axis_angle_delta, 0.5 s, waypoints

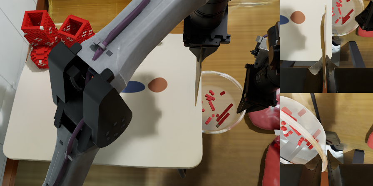R 302 -166 -73, 5 36 -93, -15 -92 -36, 7. L 322 -49 170, 18 3 -98, -5 -100 -4, 2. Camera -12 -13 727, 40 13 -91, 5 -99 -12

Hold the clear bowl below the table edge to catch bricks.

right position: 0.0 0.0 0.0; gripper: 0.0
left position: -1.5 6.5 4.2; rotation: -0.71 -0.47 -0.52 2.4; gripper: 0.0
